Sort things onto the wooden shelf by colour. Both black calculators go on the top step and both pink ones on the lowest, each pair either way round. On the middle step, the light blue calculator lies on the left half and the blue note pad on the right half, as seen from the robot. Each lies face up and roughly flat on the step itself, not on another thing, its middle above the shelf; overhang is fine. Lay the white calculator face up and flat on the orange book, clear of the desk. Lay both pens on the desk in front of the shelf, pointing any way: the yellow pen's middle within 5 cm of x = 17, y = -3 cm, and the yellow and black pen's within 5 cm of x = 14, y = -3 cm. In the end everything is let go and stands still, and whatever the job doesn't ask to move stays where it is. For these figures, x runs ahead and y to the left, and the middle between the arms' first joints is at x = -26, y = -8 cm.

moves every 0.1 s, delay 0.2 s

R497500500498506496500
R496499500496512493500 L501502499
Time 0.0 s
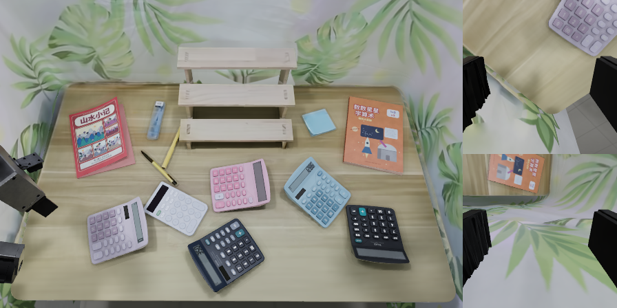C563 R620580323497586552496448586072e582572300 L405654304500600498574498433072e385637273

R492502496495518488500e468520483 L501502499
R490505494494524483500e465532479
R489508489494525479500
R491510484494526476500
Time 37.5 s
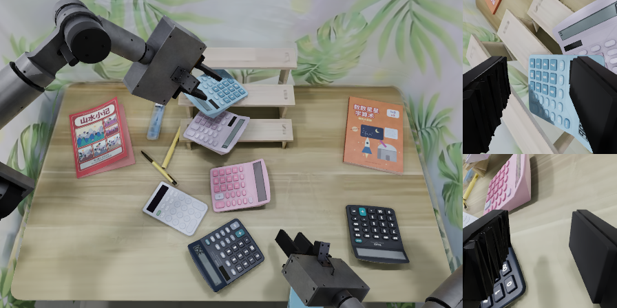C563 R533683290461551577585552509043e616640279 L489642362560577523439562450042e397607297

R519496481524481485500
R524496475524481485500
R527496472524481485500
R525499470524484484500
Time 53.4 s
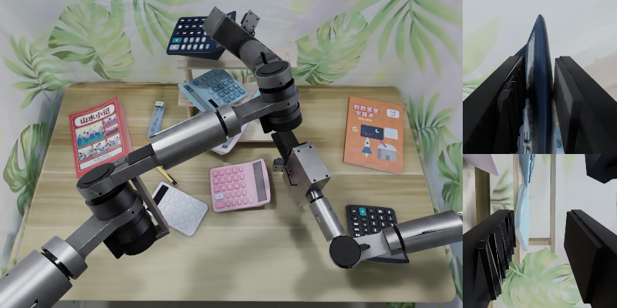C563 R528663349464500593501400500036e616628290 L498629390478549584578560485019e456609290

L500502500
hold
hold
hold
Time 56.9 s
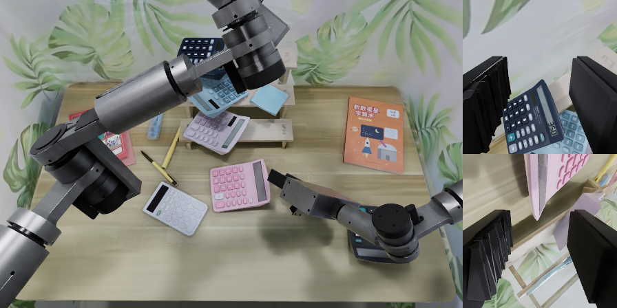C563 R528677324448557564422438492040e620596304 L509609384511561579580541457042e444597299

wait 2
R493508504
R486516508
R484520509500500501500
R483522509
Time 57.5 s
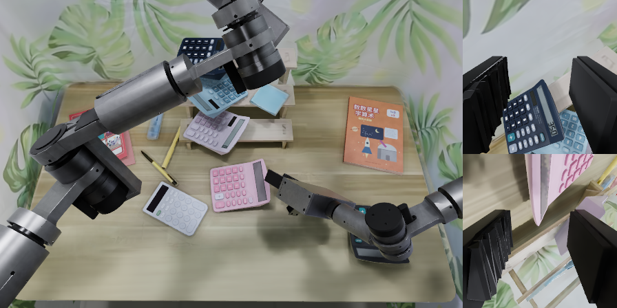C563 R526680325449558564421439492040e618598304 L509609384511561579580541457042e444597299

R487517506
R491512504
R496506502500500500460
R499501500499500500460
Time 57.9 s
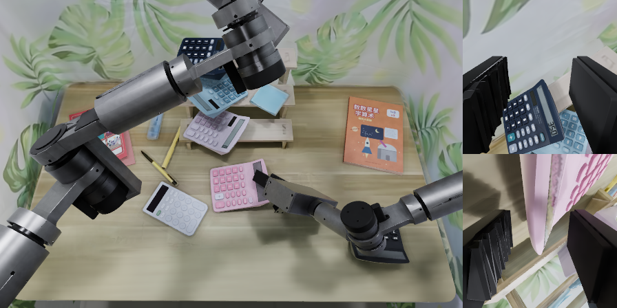C563 R520688329448557564422438492040e614603302 L509609384511561579580541457042e444597299

R500500500499500500480
R500500500500500500480
R500500500500500500480
hold
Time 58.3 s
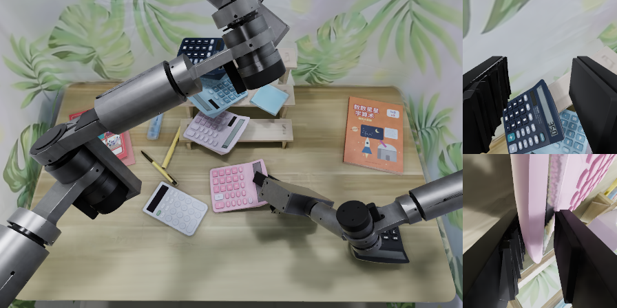C563 R519689329448558563422438492020e613604302 L509609384511561579580541457042e444597299

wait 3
R498491496
R497481492
R496472491
R495467491
R498477493501500500490
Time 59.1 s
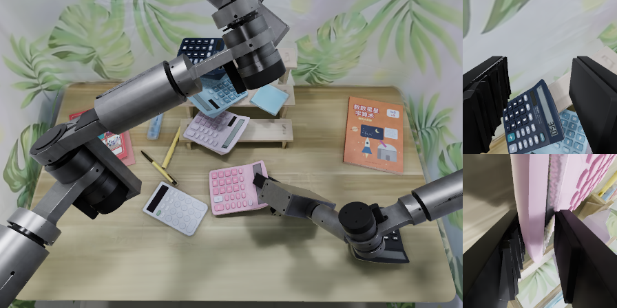C563 R519684326449559563422438493020e612601303 L509609384511561579580541457042e444597299

R503489493501501500490
R512498492500503500490
R518504491500505500490
R525496494500509500490
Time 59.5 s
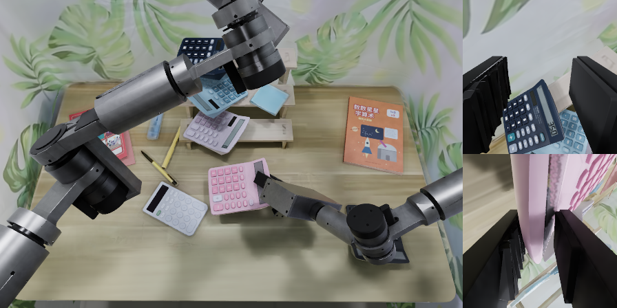C563 R520676323450558564421438494020e612597304 L509609384511561579580541457042e444597299

R529486496500512500490
R530488510500518500490
R531492524500525500490
R527496531500526500490
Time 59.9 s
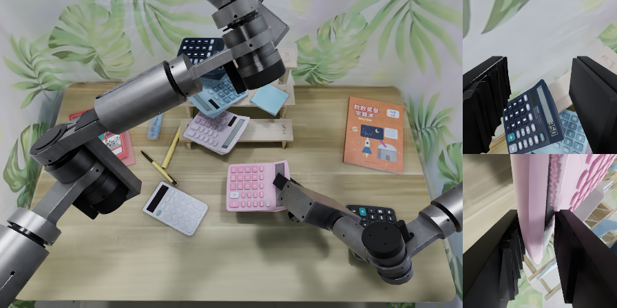C563 R532673321462558572421439507020e612598304 L509609384511561579580541457042e444597299

R523500533500524501490e487502498
R515503528500516501490e492499499
R507504523500508500490
R503502512500504500490
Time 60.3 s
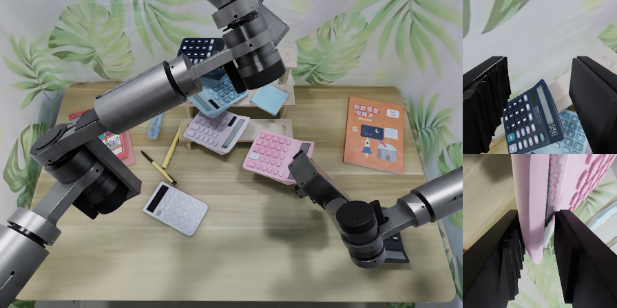C563 R543672335490558581429439535020e609600303 L509609384511561579580541457042e444597299

R501500502
hold
hold
hold
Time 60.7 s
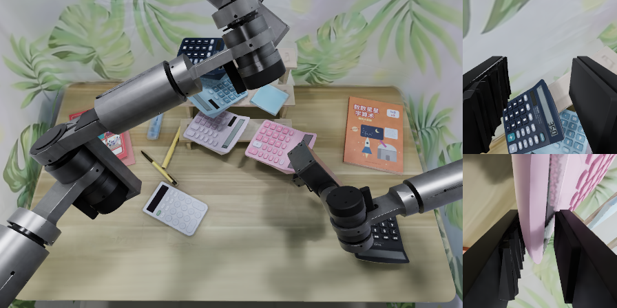C563 R544672340494558582432438539020e608600303 L509609384511561579580541457042e444597299

R500502511
R500505521499499499490
R501507524
R501508525
R501507520
R501506514
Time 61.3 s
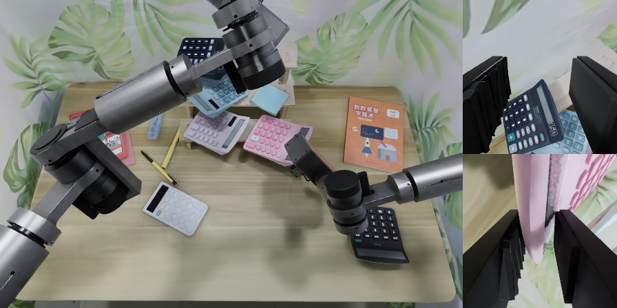C563 R543675348494559581431439538020e610600303 L509609384511561579580541457042e444597299

R501503507500501500522
R501500502500500500522
R500500500500500500510
hold
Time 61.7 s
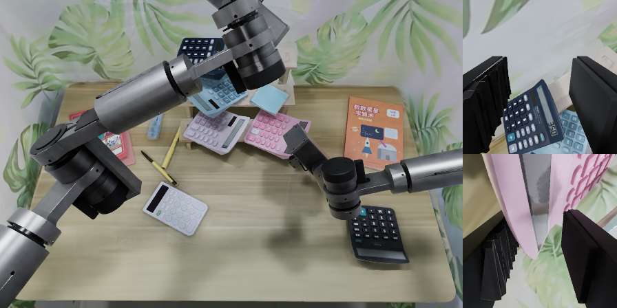C563 R544677353494558581431439539037e610600303 L509609384511561579580541457042e443597299

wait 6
R503493494 L494508495497497497500
R506486488 L488515490493494494500
R508477481 L479526484488489490500
R512470477 L472534478485485486500
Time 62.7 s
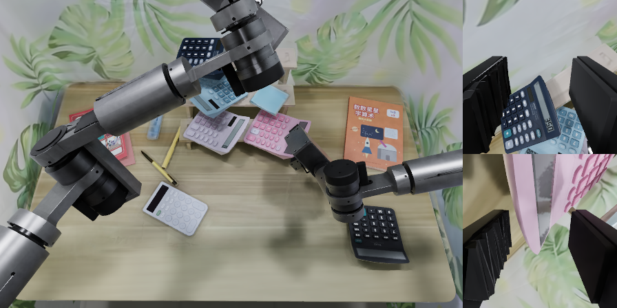C563 R545675351494559581431439539042e611599303 L507612382511563577582538458042e443599299

R509473482 L469541475483482485500
R506478487 L466544473481480486500
R503480493 L465544472481479487494
R500481499 L465543472482478488494
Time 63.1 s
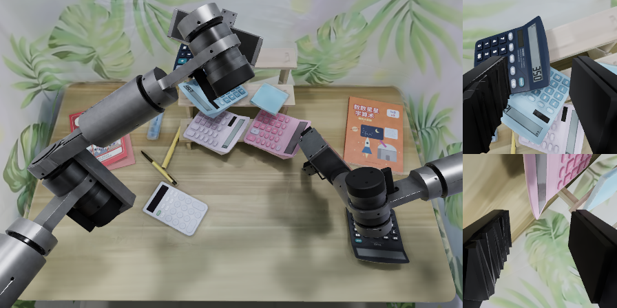C563 R549664343494559581431439539042e614593305 L495627372508578562596510474042e437608298

R500489501 L466544472482477490500
R500498501 L466544472482476491500
L465544472483475492500
Re498493501 L465544472483475494500
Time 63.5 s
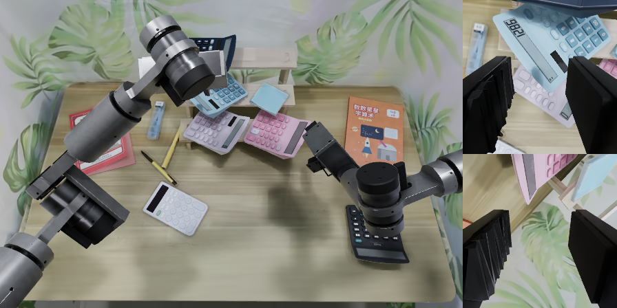C563 R550658342494558581431439539042e615589305 L480646359505591540599490510037e431619294

Re497492501 L465544471483474496500
L465543471483474497500
L470542475485477499500
L474541478487480500500
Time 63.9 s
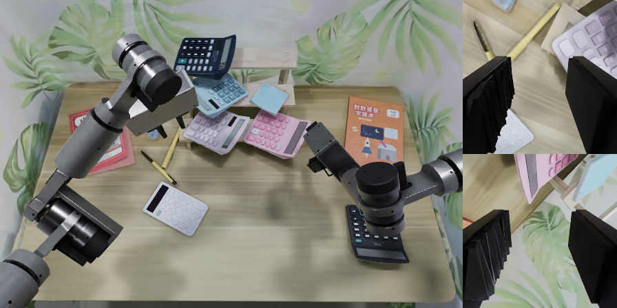C563 R550658342494558581431439539042e615588306 L464665347502599517586489551037e426630288

L483533486492488500500
L492525493496494501500
L497513497498497501500
L499503499
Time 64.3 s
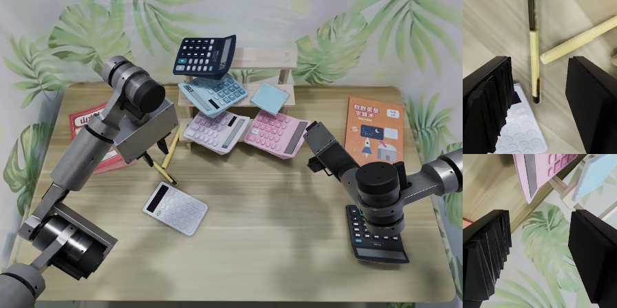C563 R550658342494558581431439539042e615588306 L454681339500600501570499571037e423636283

hold
hold
L500510500
L499519499501501500500
L498524498
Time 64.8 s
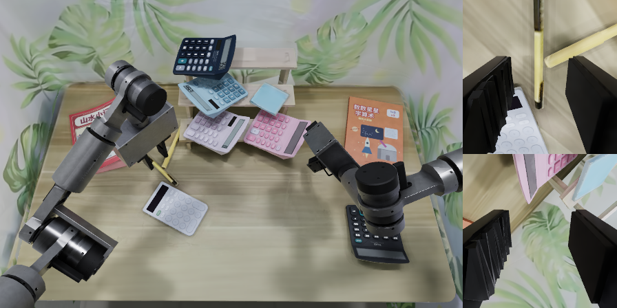C563 R550658342494558581431439539042e615587306 L454684339500600500569500572037e423637282

L499526498
L499520498
L499514499
L500507500500500500463
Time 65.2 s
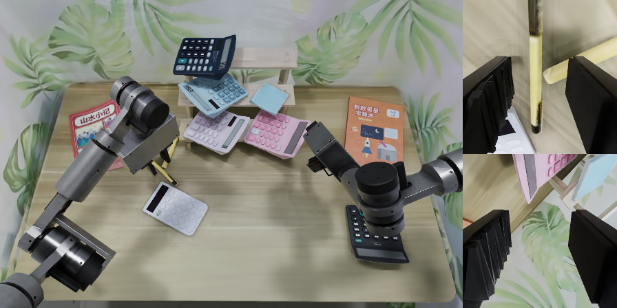C563 R550658342494558581431439539042e615587306 L454693339500600501569499572037e421640280

L500502499500499500464
L501505495499500500491
L499501498
L499502498
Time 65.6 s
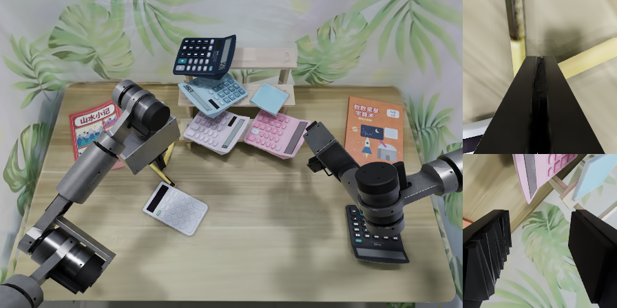C563 R550658342494558581431439539042e615587306 L454694340501600502569498572000e421640279

L500502498
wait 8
L499491499
L499482499
L498478503
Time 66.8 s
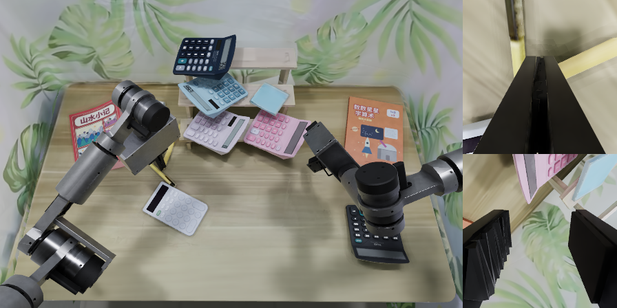C563 R550658342494558581431439539042e615587306 L454694339500600502569498572000e421640279

L496477506502499500500
L488477509502498500500
L482477511500498500500
L486484509499499500534
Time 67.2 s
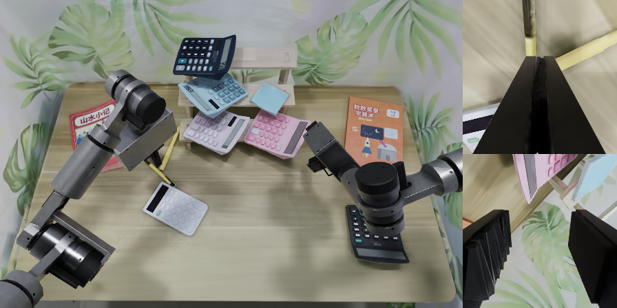C563 R550658342494558581431439539042e615587306 L452686339500600501569499573000e421638281

L491490506499500500534
L494503503499500500513
L498514502
L499510500
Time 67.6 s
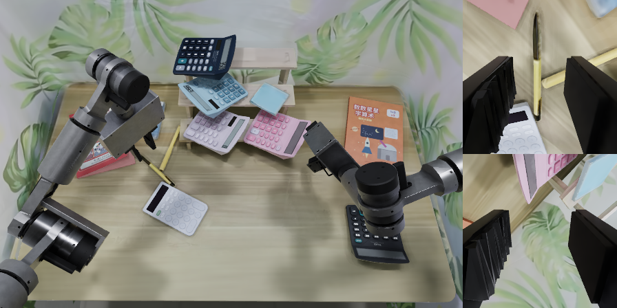C563 R550658342494558581431439539042e615587306 L447680343500600501568499574034e419635285

L499502499
hold
hold
hold
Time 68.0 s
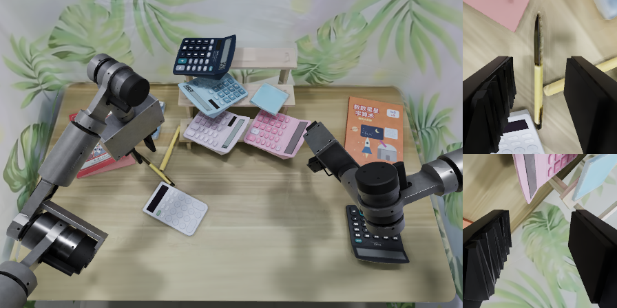C563 R550658342494558581431439539042e615587306 L446683343500600500567500574034e418636284

L500510499
L499520499
L498524498
L499525498
L499520499
L500514499
